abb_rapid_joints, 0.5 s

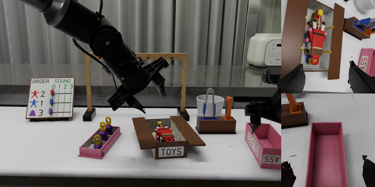R joints -17 85 -28 -37 -15 30, 341 -362 96, 76 -8 -64, -10 -100 0, 87. L joints -50 104 -71 22 19 -93, 329 -68 151, 54 -43 -72, 21 -76 61, 53. Camera -271 -71 323, 97 5 -25, 5 -100 0
T_ROB_R: MoveAbsJ [-16.9,85.3,-27.6,-37.0,-15.4,29.9], vmax, fine, tool0;
T_ROB_R: g_MoveTo 87.4;
T_ROB_L: MoveAbsJ [-50.5,104.2,-70.8,22.2,19.5,-92.6], vmax, fine, tool0;
T_ROB_L: g_MoveTo 52.7;

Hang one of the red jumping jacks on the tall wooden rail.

T_ROB_R: MoveAbsJ [-16.9,85.3,-27.7,-37.0,-15.4,29.9], vmax, fine, tool0;
T_ROB_R: g_MoveTo 87.8;
T_ROB_L: MoveAbsJ [-57.6,121.3,-97.1,30.2,47.8,-87.9], vmax, fine, tool0;
T_ROB_L: g_MoveTo 50.9;
